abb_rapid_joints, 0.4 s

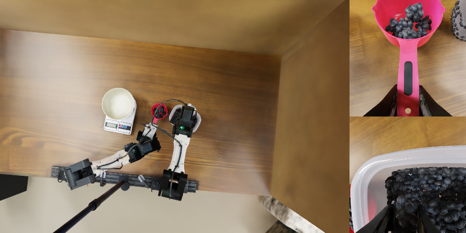R joints -7 98 60 -33 -10 21, 366 -265 61, 34 13 -93, -40 -88 -27, 21. L joints -62 117 69 -12 -29 -38, 286 -124 39, 64 -17 -75, -28 -96 -2, 20. Camera 271 -250 1342, 7 1 -100, 10 -99 0
T_ROB_R: MoveAbsJ [-6.8,97.9,59.7,-33.1,-9.6,21.5], vmax, fine, tool0;
T_ROB_R: g_MoveTo 21.0;
T_ROB_L: MoveAbsJ [-62.3,116.7,69.2,-11.8,-29.4,-38.1], vmax, fine, tool0;
T_ROB_L: g_MoveTo 20.0;

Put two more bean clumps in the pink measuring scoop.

T_ROB_R: MoveAbsJ [-7.6,82.8,52.0,-32.3,-9.5,21.6], vmax, fine, tool0;
T_ROB_R: g_MoveTo 19.4;
T_ROB_L: g_MoveTo 0.0;
